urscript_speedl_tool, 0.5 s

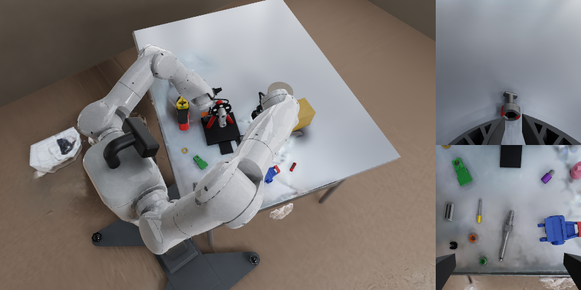R 127 865 498, -17 98 14, 95 12 30, 89. L -37 1169 1003, 14 71 69, 91 -36 19, 24. Camera 1199, 0 86 51, 100 0 0

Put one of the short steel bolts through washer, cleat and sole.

speedl(in_tool([0.000, 0.000, 0.000, 0.00, 0.00, 0.00]), a=5) # right
rq_move(2) # right
speedl(in_tool([-0.001, -0.001, 0.012, 0.00, 0.00, 0.00]), a=5) # left
rq_move(184) # left
